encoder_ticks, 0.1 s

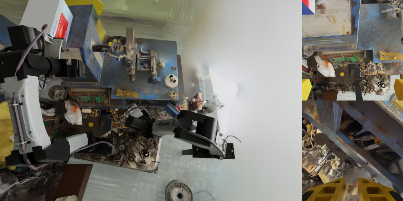R joints 76 120 57 4 32 21, 185 85 231, 61 30 -74, 64 -74 23, 12. L joints 12 76 98 -85 8 11, 272 347 573, 48 -3 -88, -2 -100 2, 94. Camera -39 12 1132, 32 1 -95, 4 -100 1
2914,3417,2696,2091,2409,2290,12,2187,2918,3166,1086,2134,2178,94

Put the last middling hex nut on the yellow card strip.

2819,3347,2833,1969,2324,2237,9,2187,2918,3166,1086,2134,2178,94
